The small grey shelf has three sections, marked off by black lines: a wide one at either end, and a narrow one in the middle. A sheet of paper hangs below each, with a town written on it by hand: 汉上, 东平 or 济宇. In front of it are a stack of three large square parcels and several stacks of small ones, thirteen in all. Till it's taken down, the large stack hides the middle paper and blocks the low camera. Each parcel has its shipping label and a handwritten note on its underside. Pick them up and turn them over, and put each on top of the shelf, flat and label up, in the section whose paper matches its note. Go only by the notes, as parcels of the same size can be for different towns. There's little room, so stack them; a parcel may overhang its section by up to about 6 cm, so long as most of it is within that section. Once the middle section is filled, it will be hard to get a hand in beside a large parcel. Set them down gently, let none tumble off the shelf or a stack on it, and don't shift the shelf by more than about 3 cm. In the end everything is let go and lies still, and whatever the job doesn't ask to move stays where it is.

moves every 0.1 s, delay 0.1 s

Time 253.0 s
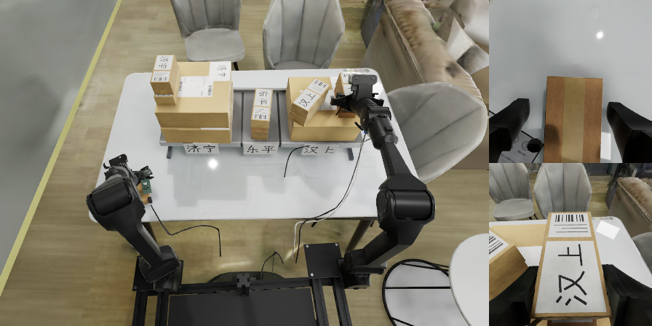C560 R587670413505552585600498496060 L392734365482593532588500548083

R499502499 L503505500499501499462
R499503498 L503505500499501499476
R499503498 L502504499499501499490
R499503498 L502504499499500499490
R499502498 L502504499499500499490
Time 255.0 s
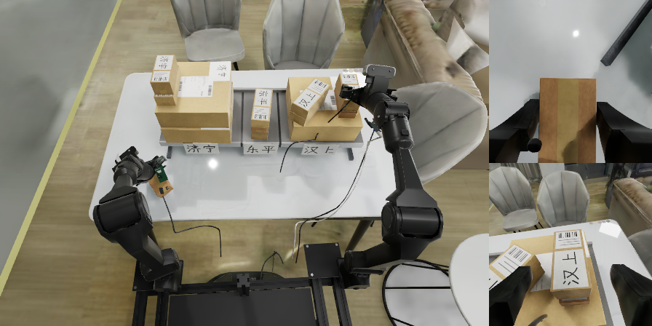C560 R588652403503549587599509491083 L414721369502591541578473557056

R499457481505504513500 L537476503506494485490
R499470487503503509500 L526481501504495489490
R494474486502502510500 L528480501504495488490
R489476483501501512500 L533477502505494486490
R488477483501501512500 L534476502506495485490
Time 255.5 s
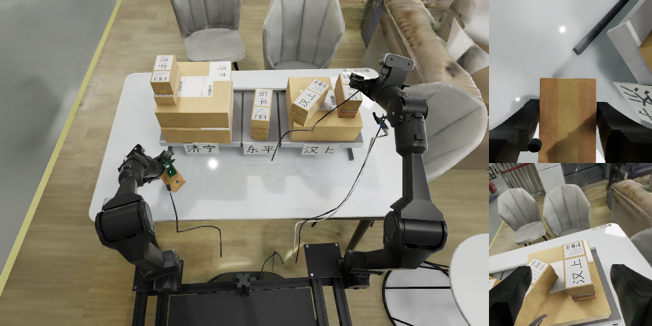C560 R587638397502545589597520488083 L424716370511588546570461559056

R480482483500499514500 L537474501506495483490
R472490484498498515500 L538472501506494482490
R471496487497497514500 L534474501505495484490
R466505489494497514500 L533473500505495484490
R462511489492496514500 L534473500505496484490
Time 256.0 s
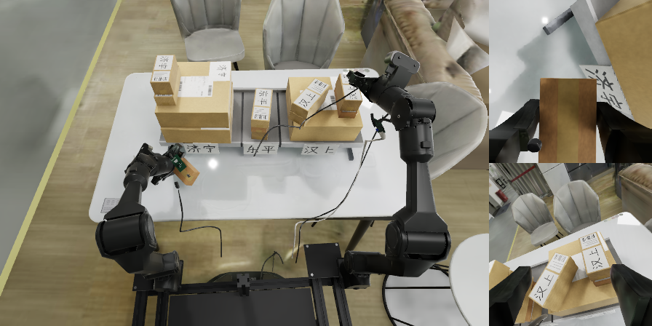C560 R579632389494546589592538487083 L439708372523581554556444561056

R461515489491496514500 L535472500505496483490
R460518487490496514500 L535471499505496482490
R460521487489496513500 L534470499505495482490
R460522486488496512500 L533470499505496482490
R460520485487496513500 L533468499505496482490
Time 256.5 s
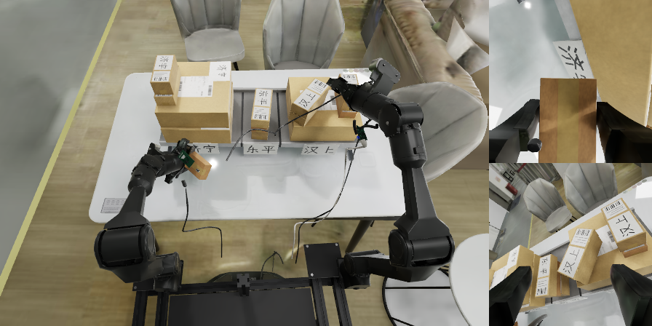C560 R565634383481551584584553487083 L450701372533574559543432560056

R460517483487496513500 L532466500506495482490
R462515483488497513500 L530466500506495482490
R462511481488497513500 L529465499505495481490
R460508480488497514500 L529463498505495481490
R463507481488496513500 L527465498505496482490
